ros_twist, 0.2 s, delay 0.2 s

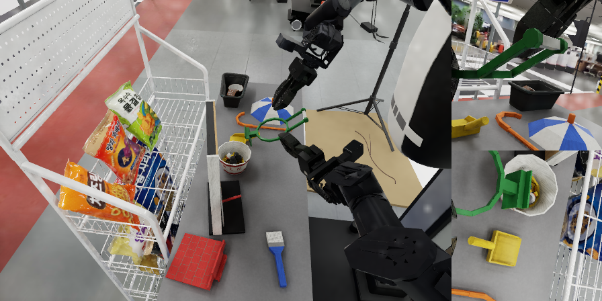R 369 -198 189, 48 14 -87, 24 -97 -3, 17. L 346 -81 156, 56 -82 -15, -30 -4 -95, 8. Camera 433 588 763, 9 -69 -71, -99 -13 -1

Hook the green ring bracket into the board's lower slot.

right_twist: {linear: {x: 0.020, y: 0.020, z: -0.005}, angular: {x: 0.16, y: -0.22, z: 0.35}}
right_gripper: {position: 0.018}
left_twist: {linear: {x: 0.043, y: 0.100, z: 0.089}, angular: {x: -0.08, y: 0.41, z: 0.04}}
left_gripper: {position: 0.000}
